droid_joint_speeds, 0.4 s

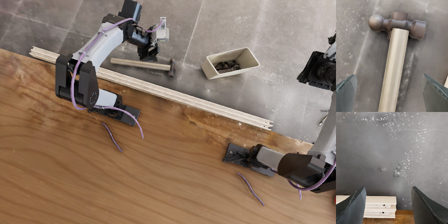R joints -7 79 84 -63 -6 -9, 308 -337 229, 54 3 -84, 6 -100 0, 42. L joints -1 78 54 -46 43 60, 271 213 116, 24 -69 -69, -93 -36 3, 60. Camera -110 22 920, 20 7 -98, 34 -94 0

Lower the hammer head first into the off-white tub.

[0.00, 0.00, 0.00, 0.00, 0.00, 0.00, 0.52, 0.12, 0.11, -0.01, -0.12, 0.05, 0.32, 0.31]
